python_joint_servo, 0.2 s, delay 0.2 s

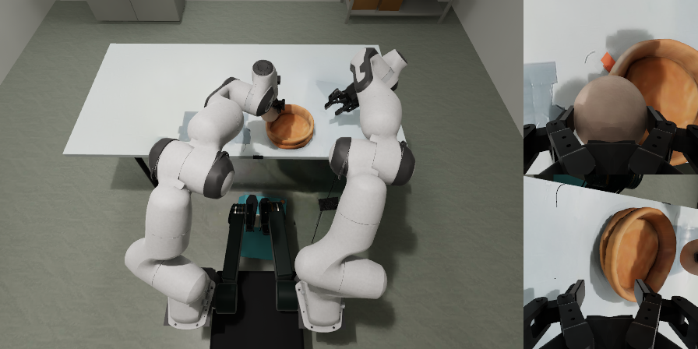R joints -13 40 -6 -71 36 96 109, 703 -329 154, -1 57 -82, 1 82 57, 58. L joints -27 30 4 -91 1 138 -62, 700 -51 148, 30 -8 -95, -13 -99 5, 74. Camera -146 -34 1088, 48 1 -87, 1 -100 -1
right.servo_j([-0.228, 0.691, -0.098, -1.235, 0.636, 1.679, 1.897])
right.gripper.move(0.058)
left.servo_j([-0.474, 0.523, 0.076, -1.581, 0.011, 2.409, -1.091])
left.gripper.move(0.074)

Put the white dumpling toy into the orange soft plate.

left.servo_j([-0.538, 0.595, 0.076, -1.472, 0.036, 2.370, -1.177])
left.gripper.move(0.034)
